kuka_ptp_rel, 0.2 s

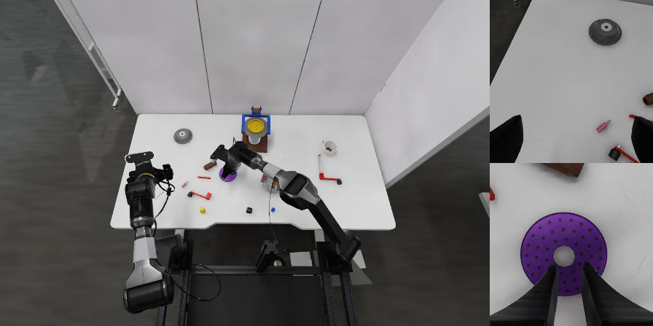R joints 50 145 -126 1 65 -9, 350 117 42, 12 20 -97, 85 -53 0, 18. L joints 15 48 -43 -1 46 1, 237 370 247, 65 18 -74, 26 -97 -1, 84. Camera -151 46 1043, 47 0 -88, 2 -100 1

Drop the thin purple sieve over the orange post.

R: PTP_REL {A1 0.01, A2 -0.21, A3 0.35, A4 -0.03, A5 -0.12, A6 0.00}
R: GRIP(17.7)
L: GRIP(84.4)
